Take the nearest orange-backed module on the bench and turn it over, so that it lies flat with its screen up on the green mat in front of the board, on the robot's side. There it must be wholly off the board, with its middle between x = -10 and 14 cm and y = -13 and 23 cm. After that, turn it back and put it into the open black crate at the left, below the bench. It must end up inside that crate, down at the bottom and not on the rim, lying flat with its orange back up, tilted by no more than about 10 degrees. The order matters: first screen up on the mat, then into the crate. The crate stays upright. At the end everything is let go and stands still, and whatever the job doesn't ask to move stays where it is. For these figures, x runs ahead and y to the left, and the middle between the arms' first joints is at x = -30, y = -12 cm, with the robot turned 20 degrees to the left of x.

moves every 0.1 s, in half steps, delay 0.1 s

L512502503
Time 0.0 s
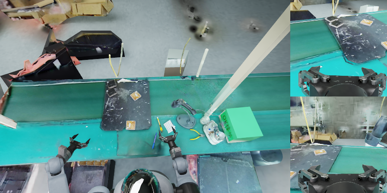C560 R532794349474525593597504526104e567776189 L377800333528559576593502464104e390768192

L522504504498498500500
L545508509498496500500
L563508514498494502500e511504493
L575510515498496500500e509502493
L577510511496496500500
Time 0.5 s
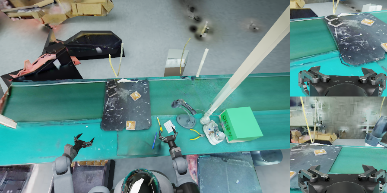C560 R532794349474525593597504526104e567776189 L383802335524560576595502468104e392769192

L575512511496494500500
L577510511498496500500
L576516507496498502500
L576514509494496500500e445452516
L576514509496496500500e448460526
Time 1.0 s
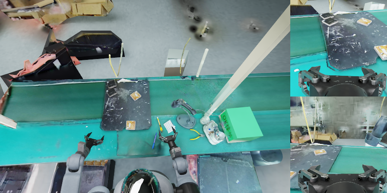C560 R532794349474525593597504526104e567776189 L403805339519562576597501475104e386763192

L576514509496496502500
L575512511496496500500
L575506515498496500500e472500552
L575510513498496500500e474502558
L575508513498496500500
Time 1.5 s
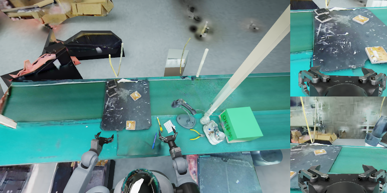C560 R532794349474525593597504526104e567776189 L420809342515565574598500480104e377760202

L575508515496496500500
L575508515496496500500e497524570
L573506515498496500500e503526570
L573508515498496500500
L575508515498496500500
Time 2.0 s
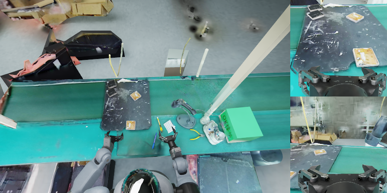C560 R532794349474525593597504526104e567776189 L438812346510568573599500486104e378767217

L573510515496494500500e531542568
L543506509e507512551
L537504511
L537508511500496502500
L545510509498496500500
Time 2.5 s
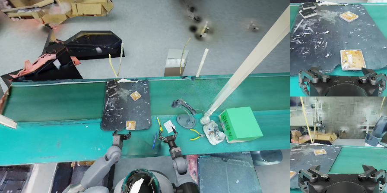C560 R532794349474525593597504526104e567776189 L451814348507569572599500490104e383775230

L526504506e493494542
L518504505e479480547
L514502507500498502500
L524506504
L520504503e496492536
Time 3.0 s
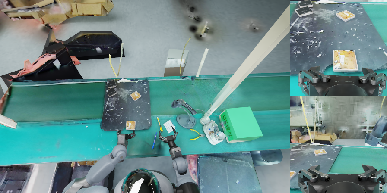C560 R532794349474525593597504526104e567776189 L457815350506570571600500492104e386777237

L514504503e485482543
L510500507500498502500
L514502503
L518504503e495488538
L508504503e481476541
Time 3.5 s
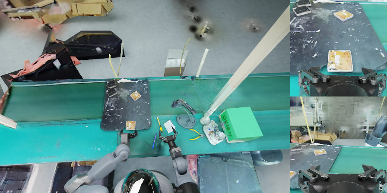C560 R532794349474525593597504526104e567776189 L462816350505570571600499493104e387776244

L498498504
hold
hold
hold
L499510510
L499518520498498500500
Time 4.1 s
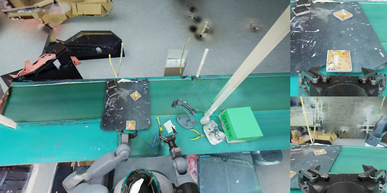C560 R532794349474525593597504526104e567776189 L462816351505570571600500493104e385774249

Re547490509 L498534536
Re559488512 L499542546500496500500e505492540
R496502498 L495546546e503488542
L495542542
L496532532
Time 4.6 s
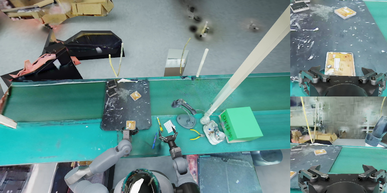C560 R532794349474525593596504526104e573775190 L462825360504571571600500495104e386773255

Re545490513 L496522522
Re543490511 L501508510500498500464
L502502504500498500464e499494512
L502500502500500500473e495492512
L498500502500500500489
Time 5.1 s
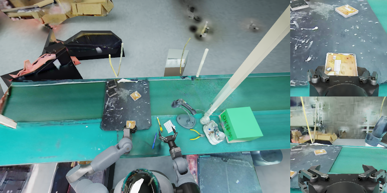C560 R532794349474525593596504526104e577774191 L462828363503571571600500496080e387773257

L500500500500500500488
L500500500500500500488
R496498500500496502500 L500490500
R492498497502494502500 L500480498500500498490
R482494495504486504500 L500462494501498488490
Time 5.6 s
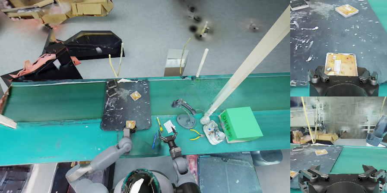C560 R531793348472524593596505527104e579773192 L462828363503571570600500496080e386772257

R473496490503478508500e541488513 L499450492501498482490
R471494490503472510500e549486519 L501452484502496472490e460472471
R467496488503468512500 L504458478502496464490e455470457
R467492490505468512500 L500462474503496462490
R466494492507468511500 L500462474503494462490
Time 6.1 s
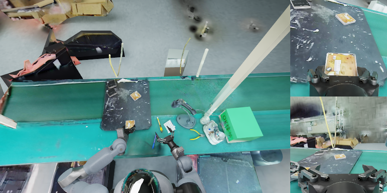C560 R521790345449516584586513550104e588771196 L462817360517568571597477499080e379767251

R465494492507468511500 L500464474503494462490
R465494492505468512500 L500464474501494462490
R463494489503468512500 L498464472501496462490
R463494491505468512500 L500462474503496462490
R463492491505468512500 L498466474503494462490e478470444
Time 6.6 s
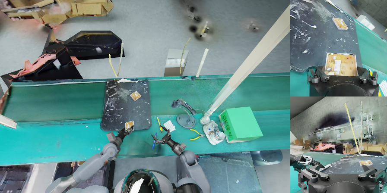C560 R510786341424504565565519574104e595773207 L463808354536557574583444503080e370758237

R465494492505468512500 L500466474501494462490e482470447
R465494492505468512500 L498468474501494462490
R462494493505468512500 L496466476501494462490
R462492493505468512500 L496468472501496462490
R462492493505468512500 L498466474502496464490
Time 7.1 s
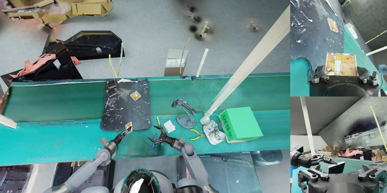C560 R500783337408491539537521591104e597778223 L463798348550540577558419505080e364749225

R462494493505468512500 L498468474500494464490
R462492493505468514500 L498468474501494462490
R462492493505468514500 L498468474501494462490
R462492495505470512500 L496472476500494464490
R462490495505470512500 L494470476500494464490e504496468
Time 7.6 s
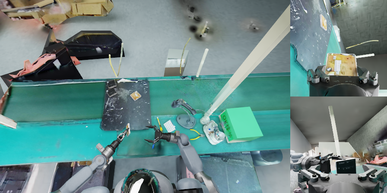C560 R490780333403479512508519598104e592783240 L463790342557522579529405506080e362743218

R460490493505470512500 L494470476501494462490e508502466
R464492498503476510500e481500573 L496470476501494462490
R466492500503482508500e492492562 L496470476501494462490
R472496498502490502500 L498468476500496464490
R476494500 L497474480500496468490
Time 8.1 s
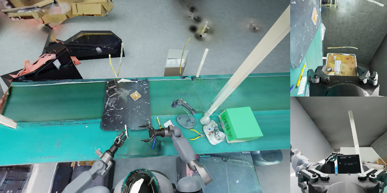C560 R480777330406469487482513598104e586785258 L463779335557499582491400505080e364743211

R484496499 L497482488500496478490
R486492497e515488517 L497486488499496482490
R486490497e521484521 L499484488501498482490
R488492497 L501486490501498482490e513514481
R488490497 L499490492499498484490e511512483
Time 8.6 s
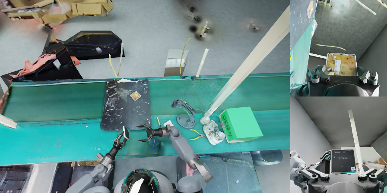C560 R477777330406469487482515597104e587783261 L462774332553488584473404503080e366745207

R490492499 L497490492499498488490
R488490497e509490517 L497488492501498488490
R486490497e511488519 L499486492501498486490
R490492497 L500492494499498490490
R494494498
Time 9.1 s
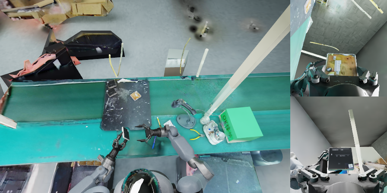C560 R474776329406469487482514597104e588782263 L462771330550481585461408503080e368747204

R498494500
R498494500
R498494500
R498494500
hold
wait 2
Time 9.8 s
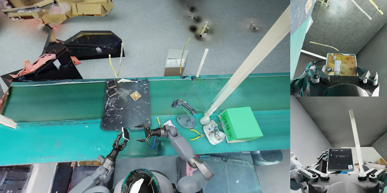C560 R473775329406469487482514597104e588782263 L462771330550481585460408503080e368747204

hold
R488496497
R476492496
R459484491
R447480490
R447480488
R453482489
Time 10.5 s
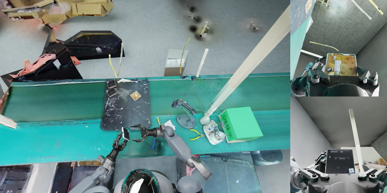C560 R465772328406469487482514597104e585783264 L462771329550481585460408503080e368747204

R466486494
R476490494
R488496497498500500465
R494498498498500500465
R500500500500500500473
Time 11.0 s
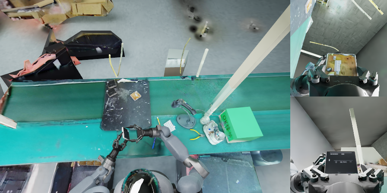C560 R458770327406469487482514597088e582785265 L462771329550481585460408503080e368747204

R500502500500500500489
R500502500500500500488
R500502500500500500488
L498500500500500500523
L498500500500500500523
L498502498500500500519
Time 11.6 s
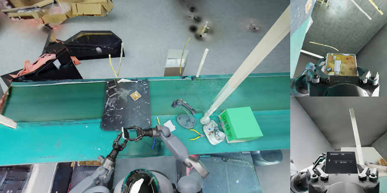C560 R458770327406469487482514597081e582785265 L462771329549481585460409503083e368747204

L498502498500500500506
R512504501 L495504492
R522508504 L491504485
R535522508500500494490 L482508473
R541532509503500488490 L477508462
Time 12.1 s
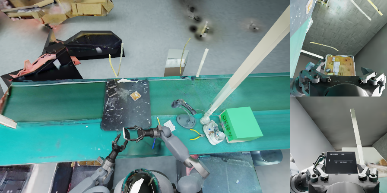C560 R461770326406469486481514597081e584784265 L460771327549481585459409503102e367745204

R534542506506500476490 L477510462502504502500
R520546501508500468490 L476508468504506500500
R510540495510498467490 L473510478506508500500
R505540490510496465490 L473510486506510502500
R505542490512496465490 L470506492508512503500
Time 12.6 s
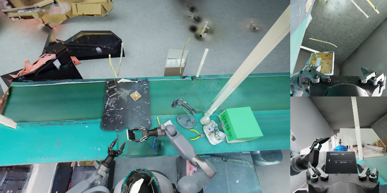C560 R466782327402491485484513598081e592779266 L455772319552478582458409502102e363736204

R505540490512496465490 L472504494510514501500
R503542490513498463490 L472504498510514501500
R503540492512498465490 L470504500510514501500
R503540490512496465490 L470502498510514501500
R505542490512496465490 L470504498510514503500
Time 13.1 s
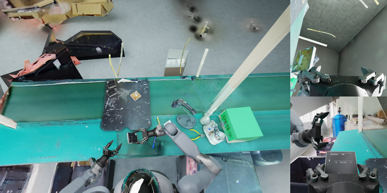C560 R468797325406529484486508599081e599771271 L449772316563470572457410500102e361733208

R505540490512496465490 L470502498510514503500
R505540490511496463490 L468502500510512501500
R503540492513496463490 L470502500510512501500
R503538492512496465490 L470504500510512501500
R501540490510498469490 L478504500508510501500e494502526
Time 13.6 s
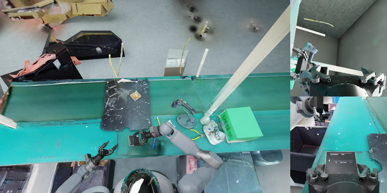C560 R470810324422561486485504599081e600767278 L442772315571464560457410498102e361735210

R499542492510498473490 L482506501504506500500e492496528
R498550494507496480490 L492504501
R496552496505498488490 L496502502
R502554502
R504550502
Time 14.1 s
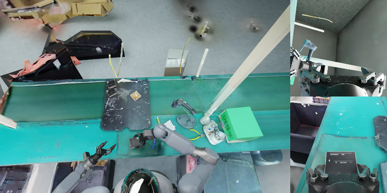C560 R470822322434575489484500599081e596767283 L440772315573462557456410497102e360736213

R504538502 Le493488518
R502524502 Le493486520
R502510502500500500523e504492506
R502504502500500500523e505488508
R508502507500500498519
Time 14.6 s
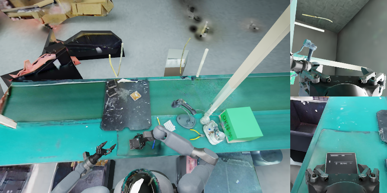C560 R470828321434575488483501599090e596767282 L440772315574462556456410497102e360734215

R508502507500502500506
R518488507
R526476508 Le495490516
R520470505 Le495490516
R512470501
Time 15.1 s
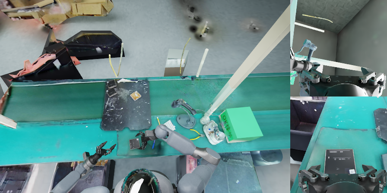C560 R474826323435575489485501599103e599765282 L440772315574463556456410497102e359733216

R512474499
R510478501e516478507
R508480501e513480509
R508482501
R506484498
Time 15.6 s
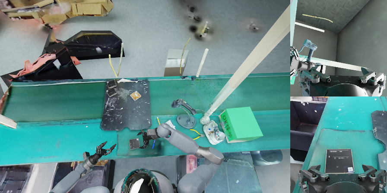C560 R476822324435575489485501599103e602762283 L440772315574463556456410497102e359733217

R506482498
R504484500
R502488500 Le497494512
R498492498 Le497494512
R498492498
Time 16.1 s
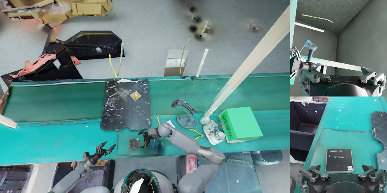C560 R478820324435575489485501599103e603760282 L440772315574463556456410497102e359732218

R498492498
R498494498
R498496498
hold
hold
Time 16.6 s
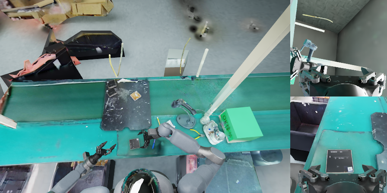C560 R478819324434575489484501599103e603760283 L440773315574463556456410497102e358732218

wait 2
R494508498
R488518495
R476532492
R472544492
R472544492
